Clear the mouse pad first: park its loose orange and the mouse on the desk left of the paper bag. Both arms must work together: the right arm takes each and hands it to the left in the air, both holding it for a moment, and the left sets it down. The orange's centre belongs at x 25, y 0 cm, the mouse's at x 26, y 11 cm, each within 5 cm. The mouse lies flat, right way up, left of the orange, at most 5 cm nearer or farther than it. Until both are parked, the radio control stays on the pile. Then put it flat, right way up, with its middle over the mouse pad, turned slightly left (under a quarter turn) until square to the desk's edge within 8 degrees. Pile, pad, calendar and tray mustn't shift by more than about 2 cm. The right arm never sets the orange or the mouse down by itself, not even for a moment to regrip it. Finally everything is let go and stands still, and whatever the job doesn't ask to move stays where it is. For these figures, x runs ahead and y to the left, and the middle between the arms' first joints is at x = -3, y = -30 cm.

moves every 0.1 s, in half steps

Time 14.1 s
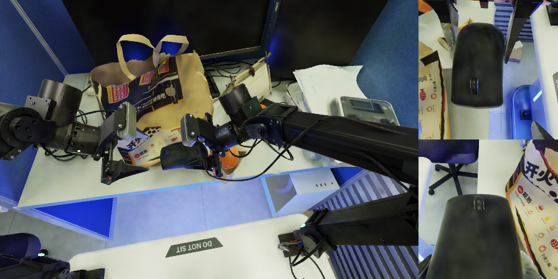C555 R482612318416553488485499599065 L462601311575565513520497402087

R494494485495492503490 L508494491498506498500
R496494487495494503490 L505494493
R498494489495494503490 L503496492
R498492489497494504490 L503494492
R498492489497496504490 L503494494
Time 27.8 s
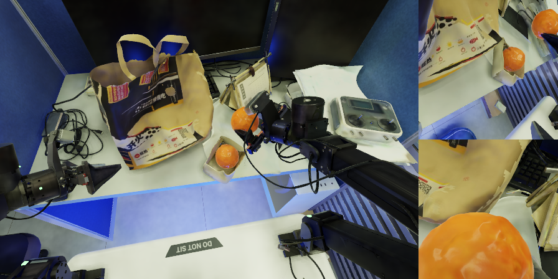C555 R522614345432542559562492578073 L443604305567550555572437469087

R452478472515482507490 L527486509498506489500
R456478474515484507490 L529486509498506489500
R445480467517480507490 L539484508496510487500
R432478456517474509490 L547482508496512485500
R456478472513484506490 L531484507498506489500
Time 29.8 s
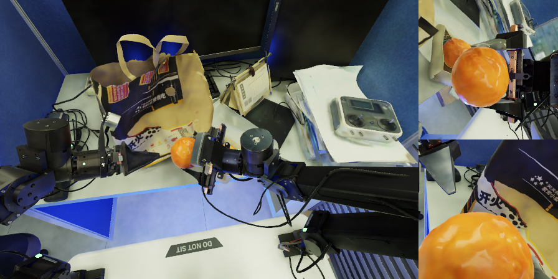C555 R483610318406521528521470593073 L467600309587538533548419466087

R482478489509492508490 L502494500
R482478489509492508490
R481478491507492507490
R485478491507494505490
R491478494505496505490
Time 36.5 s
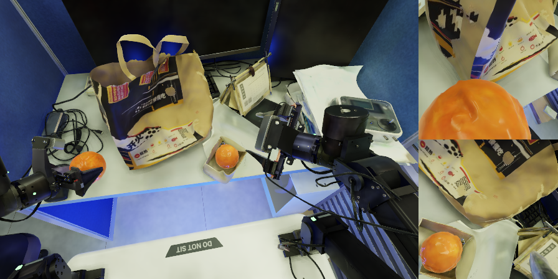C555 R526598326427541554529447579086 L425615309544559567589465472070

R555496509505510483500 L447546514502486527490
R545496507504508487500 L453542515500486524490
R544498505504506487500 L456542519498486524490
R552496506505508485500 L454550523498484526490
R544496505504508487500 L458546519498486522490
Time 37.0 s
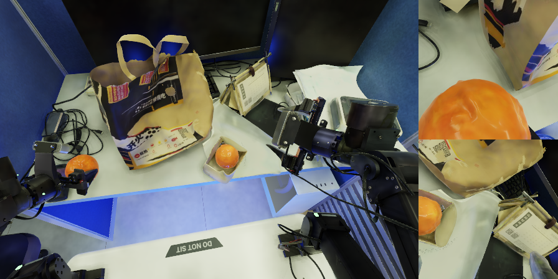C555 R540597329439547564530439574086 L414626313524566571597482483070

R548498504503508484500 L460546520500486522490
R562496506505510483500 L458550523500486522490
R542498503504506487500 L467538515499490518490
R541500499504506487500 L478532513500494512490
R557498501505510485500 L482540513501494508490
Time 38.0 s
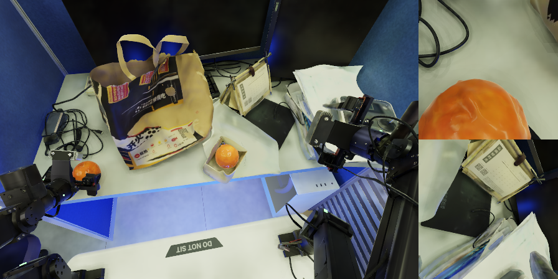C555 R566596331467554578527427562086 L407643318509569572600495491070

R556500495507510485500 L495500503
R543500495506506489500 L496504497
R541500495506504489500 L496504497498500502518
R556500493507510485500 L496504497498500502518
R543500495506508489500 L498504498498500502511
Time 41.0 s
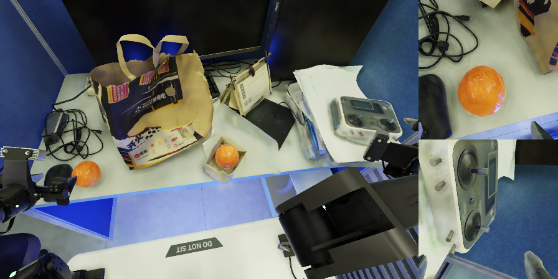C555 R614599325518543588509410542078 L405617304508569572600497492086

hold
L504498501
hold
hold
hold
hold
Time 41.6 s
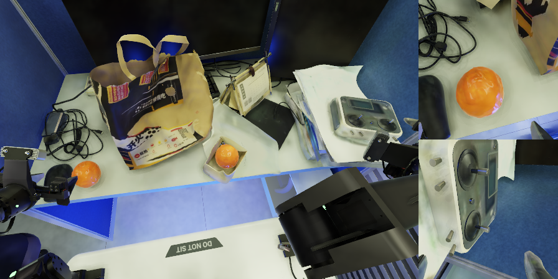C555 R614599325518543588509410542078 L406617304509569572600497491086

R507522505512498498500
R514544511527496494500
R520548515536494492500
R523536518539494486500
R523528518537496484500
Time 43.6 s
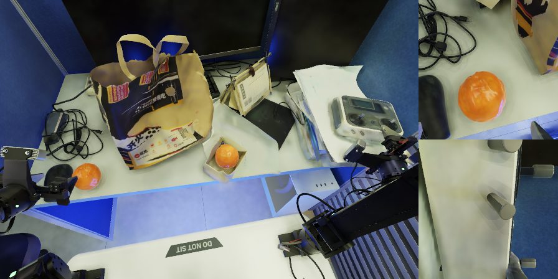C555 R621616339514507599504400507047 L406617304509569572600497491086

R498434500503500496490
R488430502503496492490
R461446504501490494490
R438458506499486494490
R444474507499486494490
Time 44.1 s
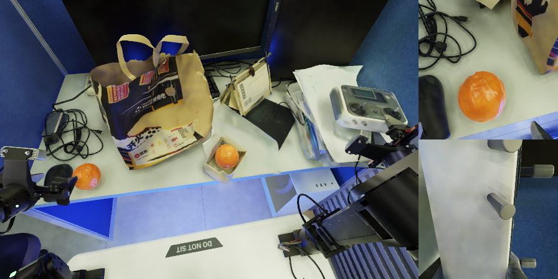C555 R613606339510509599504400508047 L406617304509569572600497491086

R442480505499486494490
R436480506499488494490
R428478506501484492490
R428480508499484492490
R428482508499486492490
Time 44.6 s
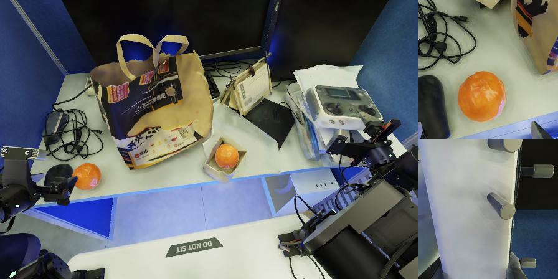C555 R597605341499512599503401512047 L406617304509569572600497491086

R432482509499486494490
R433486513497488493490
R432486519495488493490
R434486519495488491490
R437486524495490491490
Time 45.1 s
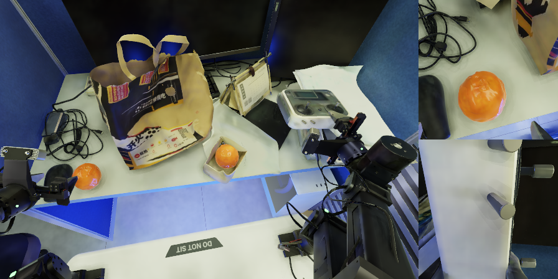C555 R579608344489522597502403523047 L406617304509569572600497491086

R439482528496492489490
R443480529497492491490
R453496529497492491490
R463506528497494491490
R476500524501496494490
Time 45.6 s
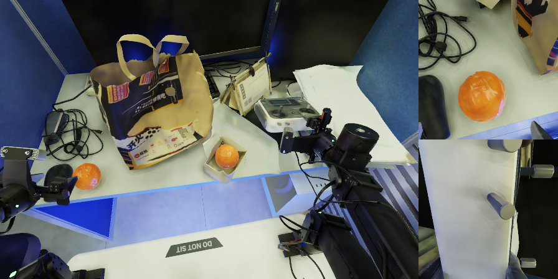C555 R566616348484538591497408538047 L406617304509569572600497491086

R491494519507498495490
R497492518509498495490
R499490516511498496490
R497484518513496496490
R497478518515496494490
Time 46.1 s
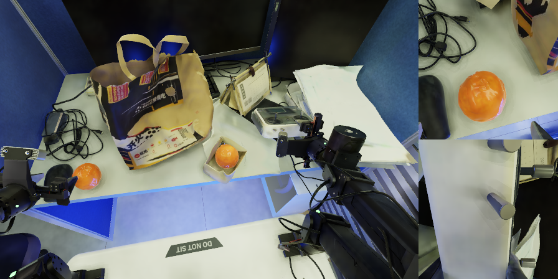C555 R566624348485545588497411545047 L406617304509569572600497491086

R497472518515496494490
R497472518515496496490
R497474518515496496490
R497474520515496496490
R497472520515496496490
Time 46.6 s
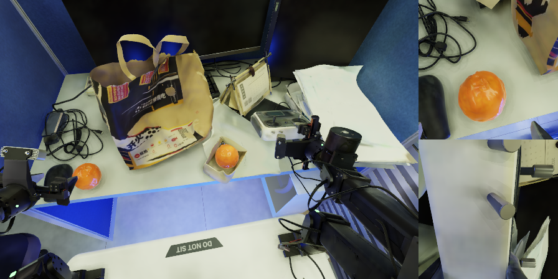C555 R566628348485548587496412548047 L406617304509569572600497491086

R497466518517496497490
R497462518519496497490
R497460518519496497490
R497460518517496497490
R497462518517496497490
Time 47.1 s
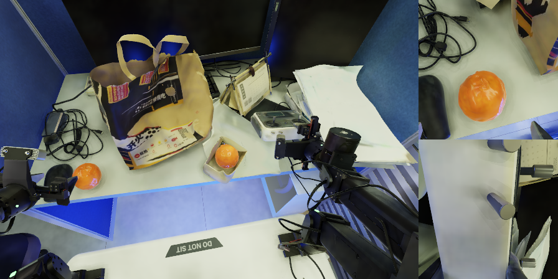C555 R566628349486547587496412547047 L406617304509569572600497491086

R495462517517496497490
R495464515514496498490
R498474512510496500490
R499486506506498501490
R498496502
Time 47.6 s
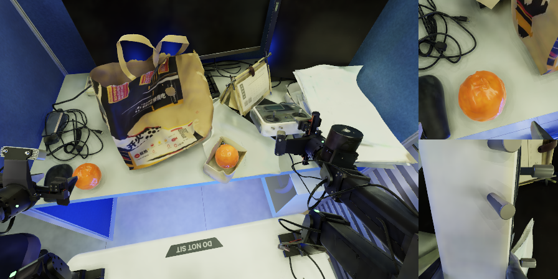C555 R565623351484542590494409541047 L406617304509569572600497491086

hold
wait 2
R499524504
R499550506500498500490
R502554502
R500540502
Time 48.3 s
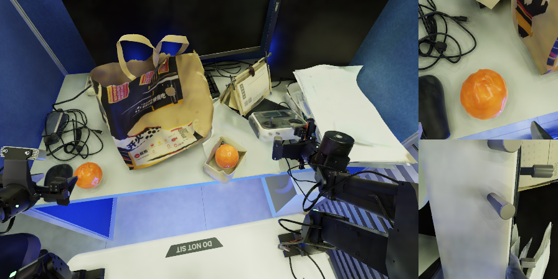C555 R565632351484543589494410543047 L406617304509569572600497491086

R497512504506498499540
R498498502504498499540
R499508496498500500529
R500522490492500501509
R500524490490502500500
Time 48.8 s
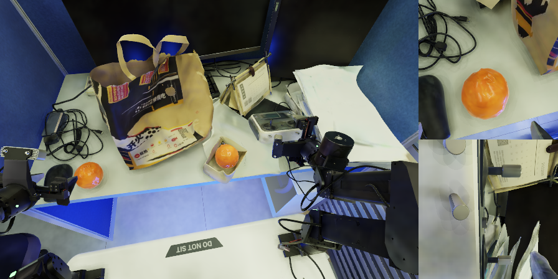C555 R566630353483537591493407536086 L406617304509569572600497491086

R498524488490502500500
R500524488490502500500
R501524494484500499500
R502526502480500499500
R501526504476500496500
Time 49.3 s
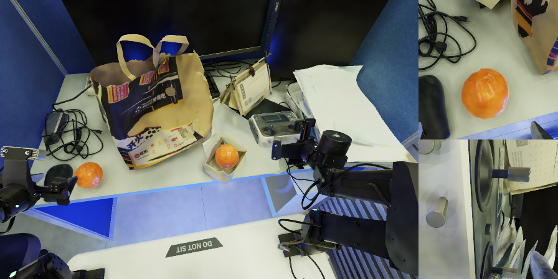C555 R565635352483547587493412546087 L406617304509569572600497491086

R499524506476500496500
R500522500480500497500
R501518492485500495500
R502512478490500496500
R506508466
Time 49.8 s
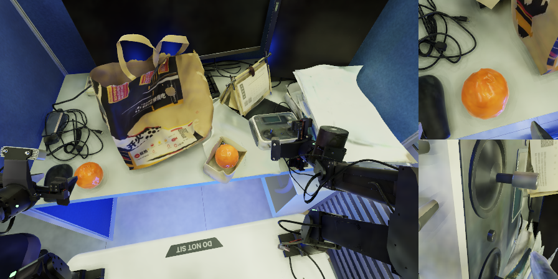C555 R565637351484556581492417556087 L406617304509569572600497491086

R507498459
R506492454
R503478448494500501500
R502470441489500502500
R501452447488498502500
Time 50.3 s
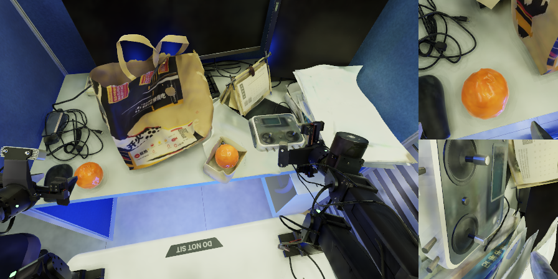C555 R567627342485553584491415552087 L406617304509569572600497491086

R499440455488498502500
R498428461488498502500
R498424463488498502500
R496460473488498502500
R495502483489498502500
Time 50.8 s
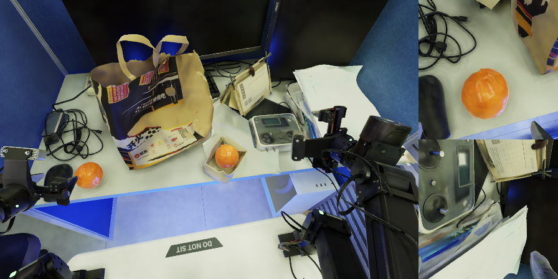C555 R568608336485554583491416553087 L406617304509569572600497491086

R496520489489500502500
R497514491493500503500
R499514492494500501500
R499514494494500501500
R499510496
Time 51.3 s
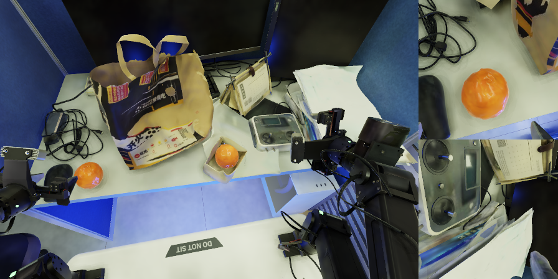C555 R568610336484556581491417555087 L406617304509569572600497491086

R500508498
R500506498
hold
hold
hold
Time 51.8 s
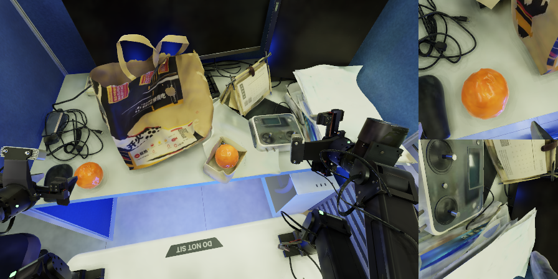C555 R568611335485557581491418556087 L406617304509569572600497491086

hold
hold
hold
hold
hold
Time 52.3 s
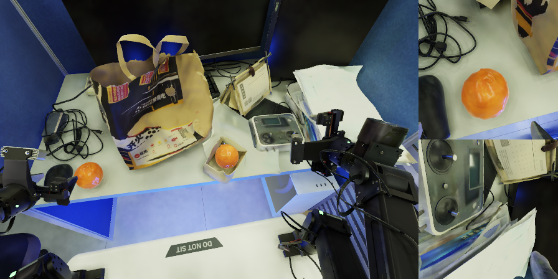C555 R568611335485557581491418556087 L406617304509569572600497491086

hold
hold
hold
hold
hold
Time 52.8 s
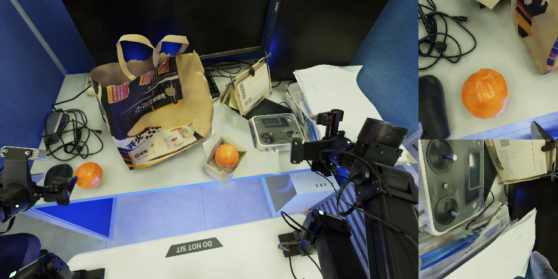C555 R568611335485557581491418556087 L406617304509569572600497491086

done
